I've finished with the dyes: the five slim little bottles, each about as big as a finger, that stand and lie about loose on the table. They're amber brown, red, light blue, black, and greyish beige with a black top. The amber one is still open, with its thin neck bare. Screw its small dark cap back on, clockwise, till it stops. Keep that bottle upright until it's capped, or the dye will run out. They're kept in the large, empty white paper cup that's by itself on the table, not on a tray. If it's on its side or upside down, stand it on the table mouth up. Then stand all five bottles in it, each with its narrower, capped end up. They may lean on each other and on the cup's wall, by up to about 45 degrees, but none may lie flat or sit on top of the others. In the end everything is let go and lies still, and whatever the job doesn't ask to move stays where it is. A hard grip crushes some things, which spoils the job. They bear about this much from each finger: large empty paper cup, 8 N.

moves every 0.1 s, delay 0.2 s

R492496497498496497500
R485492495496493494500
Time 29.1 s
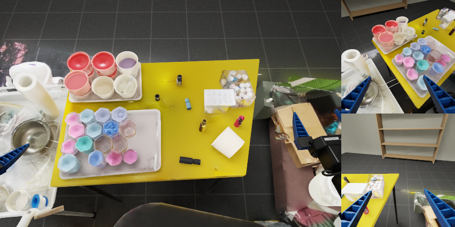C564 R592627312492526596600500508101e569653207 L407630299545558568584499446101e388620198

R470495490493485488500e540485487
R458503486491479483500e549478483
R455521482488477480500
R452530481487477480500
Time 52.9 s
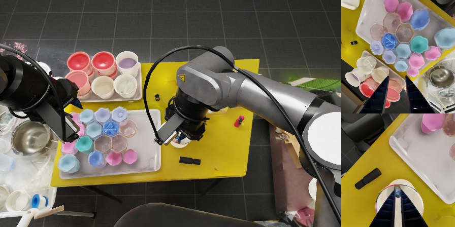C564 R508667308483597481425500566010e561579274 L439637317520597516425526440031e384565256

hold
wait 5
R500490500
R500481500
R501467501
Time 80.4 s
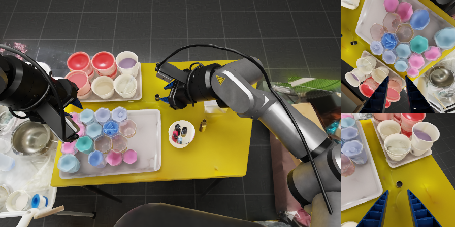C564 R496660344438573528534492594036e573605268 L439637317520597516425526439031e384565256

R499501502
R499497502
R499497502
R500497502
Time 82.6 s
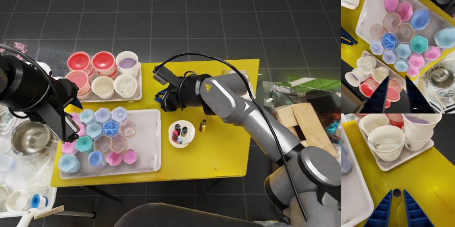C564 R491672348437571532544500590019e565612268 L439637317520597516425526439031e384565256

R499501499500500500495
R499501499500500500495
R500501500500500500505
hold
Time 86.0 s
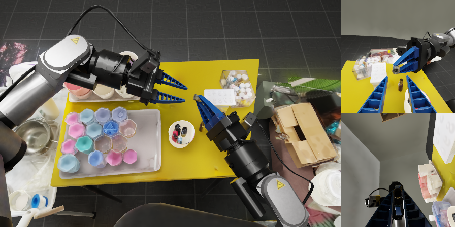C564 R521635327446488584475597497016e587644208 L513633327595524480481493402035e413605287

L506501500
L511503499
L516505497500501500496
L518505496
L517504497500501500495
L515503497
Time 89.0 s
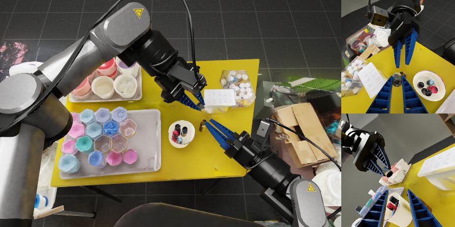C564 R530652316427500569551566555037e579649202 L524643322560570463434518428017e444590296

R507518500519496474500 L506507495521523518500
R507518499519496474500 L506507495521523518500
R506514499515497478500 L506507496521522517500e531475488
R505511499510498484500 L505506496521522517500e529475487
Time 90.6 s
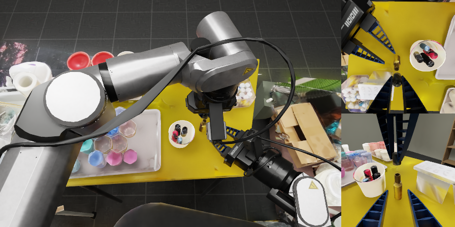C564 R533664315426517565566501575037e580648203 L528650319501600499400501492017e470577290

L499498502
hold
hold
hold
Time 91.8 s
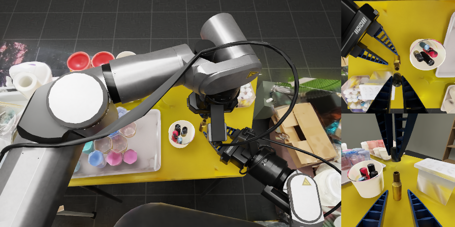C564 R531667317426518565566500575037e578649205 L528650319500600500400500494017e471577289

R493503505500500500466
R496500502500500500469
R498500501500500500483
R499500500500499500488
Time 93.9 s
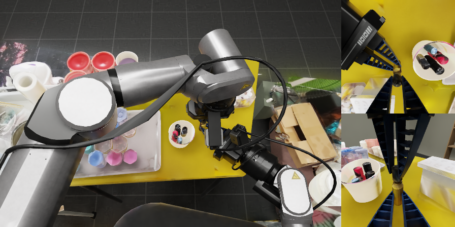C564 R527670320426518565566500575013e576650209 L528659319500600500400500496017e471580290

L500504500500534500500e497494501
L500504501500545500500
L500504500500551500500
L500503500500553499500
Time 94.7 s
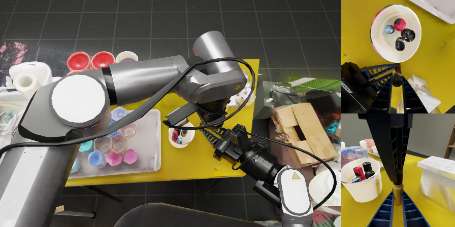C564 R527670320426518565566500575013e576650209 L528661320500600500464500593017e468581291

L500502499500549500500
L500502499499545500500
L500502500499532500500
L501502500500521500500e504496498
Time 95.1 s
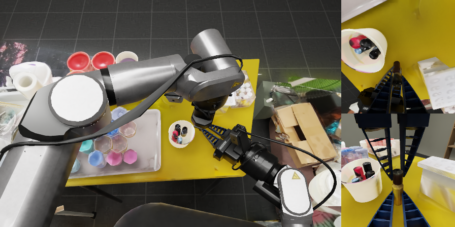C564 R527670320426518565566500575013e576650209 L528661320500600500540500592017e468582291

L501502500500511500500e503495499
L500501500501503500500
hold
hold
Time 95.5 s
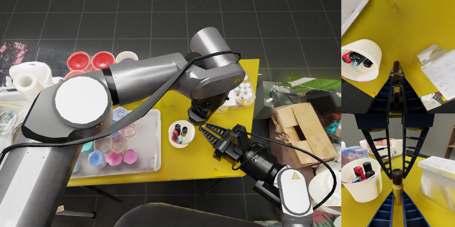C564 R527670320426518565566500575013e576650209 L528661319500600499563500578017e469581291

hold
hold
L500501500500500500514
L500501500500500500509
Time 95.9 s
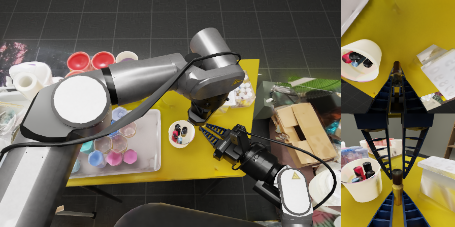C564 R527670320426518565566500575013e576650209 L528661319501600500563500578017e469581291

L501500500500494500505
L501500499500488500500
L501499499500479500500
L500498500500471500500
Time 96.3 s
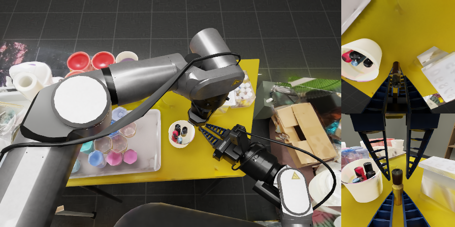C564 R527670320426518565566500575013e576650209 L528661320500600500558500582027e469581291

L499497502500463500500
L499497501500457500500e502488498
L500497501500461500500e503488497
L499497503501467501500
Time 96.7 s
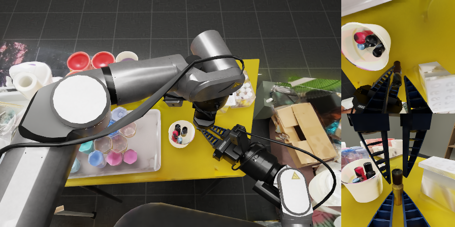C564 R527670320426518565566500575013e576650209 L528661319500600499512501599027e468580291

L500498502501476500500
L501498500500484500500
L500498500500493500492
L500498501500498500492
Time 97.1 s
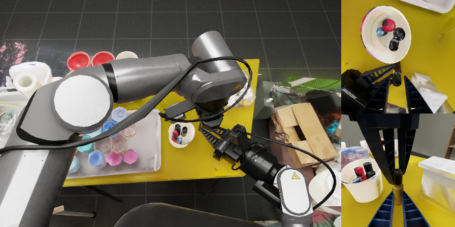C564 R527670320426518565566500575013e576650209 L528661319500600500468500595027e469577290

L500499500500500500488
L500499501500500500491
L500499500500500500494
L500499500500500500494
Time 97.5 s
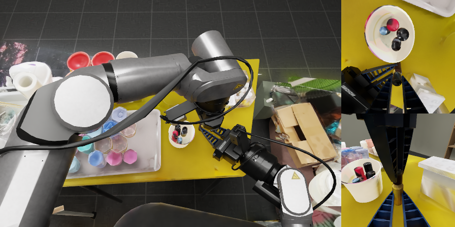C564 R527670320426518565566500575013e576650209 L528661320500600500465500594017e469577290

L500499500500500500495
L500501500500505500505
L500504500500511500500
L500503500500520500500
L500503500500527500500
L500503500500536500500
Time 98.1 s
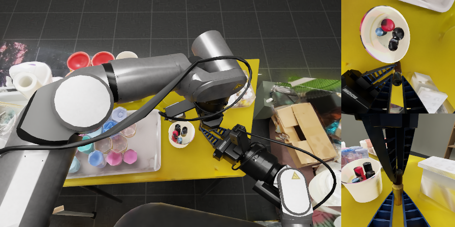C564 R527670320426518565566500575013e576650209 L528661320500600500477500597017e469577290

L499503500500544500500
L499503500500541500500
L499503500500535500500
L499503500500525500500
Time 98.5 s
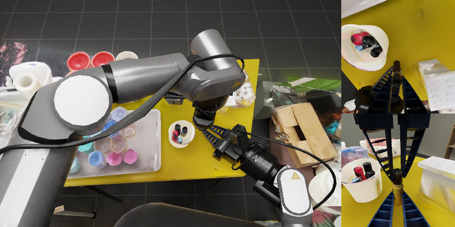C564 R527670320426518565566500575013e576650209 L528661319501600500533500594017e469579290

L499503500500517501500
L499502500500508501500
L500502501
L500502501
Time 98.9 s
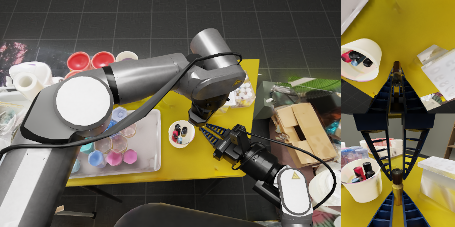C564 R527670320426518565566500575013e576650209 L528661319500600500563500578017e469580290

L499502500
L499502500
L499502500
L500502500
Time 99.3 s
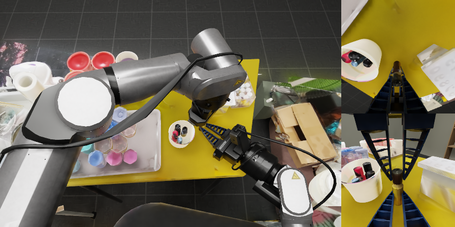C564 R527670320426518565566500575013e576650209 L528661319500600500563500578017e470580290

L500502500
L499502500
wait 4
R500499500500500500514
R500499500500500500505
R500499499500500500519
R501500500500500500514
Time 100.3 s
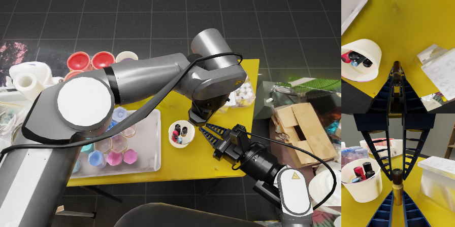C564 R527670320426518565566500575017e576650209 L528661319500600500563500578017e470580290

R506496495500500500509
R512491491
R523483484499501499500 L499494500
R530478479498502497500 L499486500
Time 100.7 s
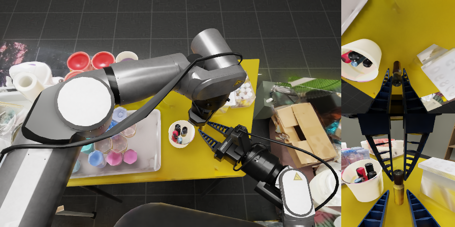C564 R528668319426517565566500575033e578649207 L528661319500600500563500578017e470580290

R539475475495503493500 L498470499
R543474472492504491500 L498458498500499499500
R546473472492505489500 L489452493501494499500
R545473472491505489500 L480451487501491499500
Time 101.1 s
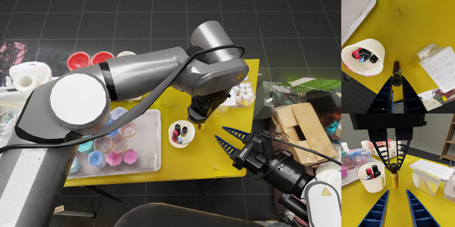C564 R541659310429525566568502573033e587643198 L527654319499600499563501578017e468576290

R546473472491505489500e526467477 L472466482501489500500
R546473472492505489500e521468479 L468483479501487500500e459472498
R543474475493505490500 L476501484500491500500e471482498
R539477478493505491500 L485509493500495500500
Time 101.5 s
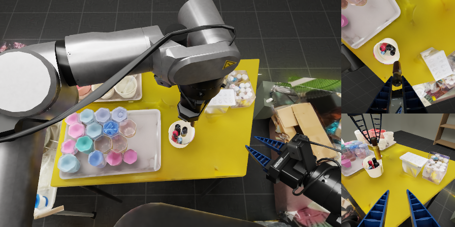C564 R559648298438544566574502568033e600630188 L518639313500600500550500587017e457565291

R529483484494504493500 L494508496
R521488488496502495500 L497502499
R510494494498501498500
R504498499
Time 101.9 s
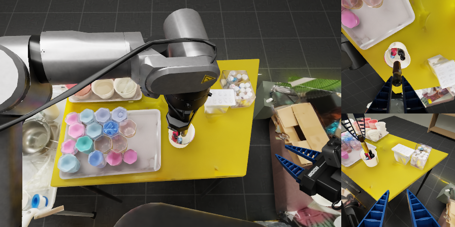C564 R573639290447556564577500563033e606619183 L513641310500600500544500590017e450561291

hold
hold
L505504498
L511509495
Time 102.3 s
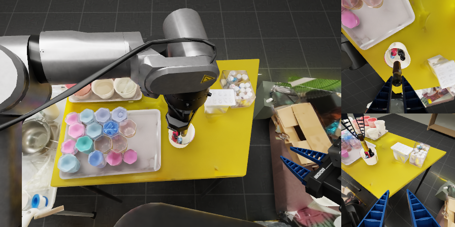C564 R574638289448557564578500563033e606617182 L513641310500600500544500590017e450561291

L508518495
L502524499
L499528499
L500528498
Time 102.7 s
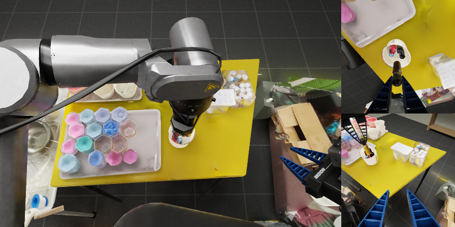C564 R574638289448557564578501563033e606617182 L515646309500600500544500590017e452563291

L498523499
L496519500
L497515500
L498514499
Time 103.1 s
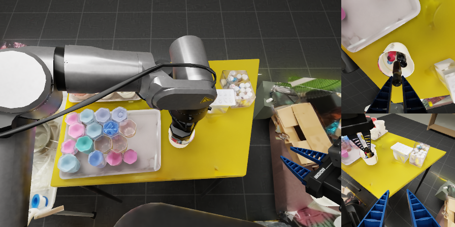C564 R574638289449557564578500563033e606617182 L515656309500600500544500590017e452568293

L499508499500501500514
L499504499500501500506
hold
hold
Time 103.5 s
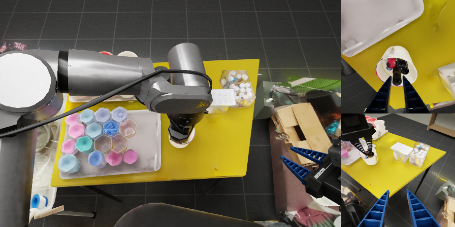C564 R574638289449557564578500563033e606617182 L514660309500600500544500590023e452570293

hold
hold
L500489500
L500479500
L502466500500500500520
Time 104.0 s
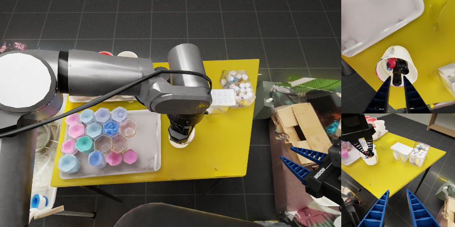C564 R574638289449557564578500563033e606617182 L514660309500600500544500590023e452569293

L502460501500500500520
L503463502501500499528
L502470501501500499518
L501483500500500500510
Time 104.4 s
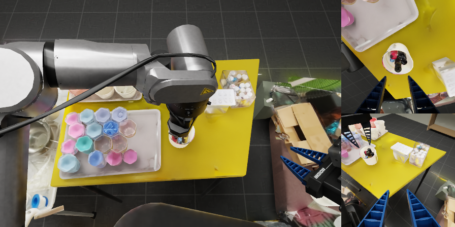C564 R574638289449557564578500563033e606617182 L513647309499600500545501590046e451564292

L502493500
L501498499
L501499498
L501499499
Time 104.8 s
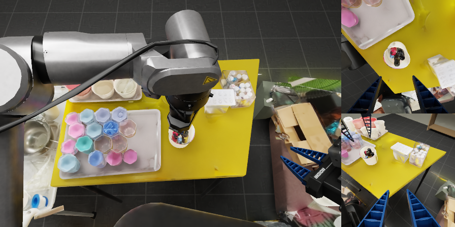C564 R574638289449557564578500563033e606617182 L514642310500600500544500590059e450562291

L501499499
hold
hold
hold
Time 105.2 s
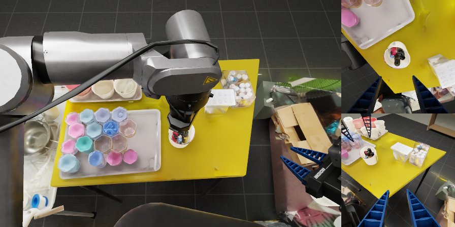C564 R574638289449557564578500563033e606617182 L514642309500600500544500590059e450561291

hold
hold
hold
hold
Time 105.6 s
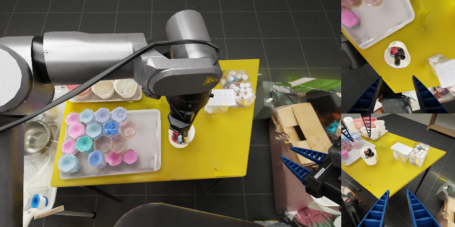C564 R574638289449557564578500563033e606617182 L514642309500600500544500590059e451561291

hold
hold
hold
hold
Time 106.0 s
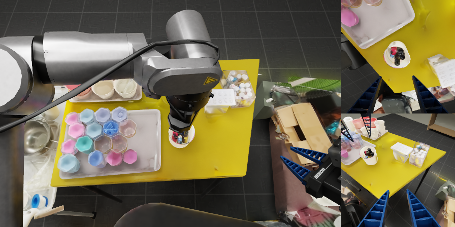C564 R574638289449557564578500563033e606617182 L514642309500600500544500590059e451561291

done
